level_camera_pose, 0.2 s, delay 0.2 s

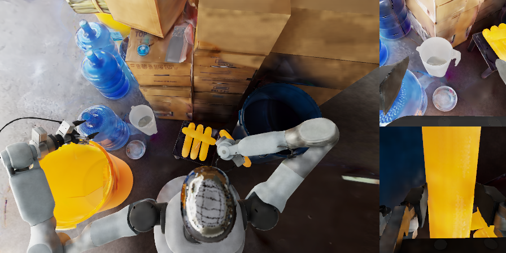R 252 1149 241, 30 93 22, -75 37 -54, 47. L -476 894 291, 48 66 58, 78 -2 -63, 92. Camera 1565, -1 95 31, 100 1 0
R563787310530593522425537446047 L381723323548566558578498437092

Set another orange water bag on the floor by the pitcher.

R563787310530593522425537446002 L411745346553578534557498418092
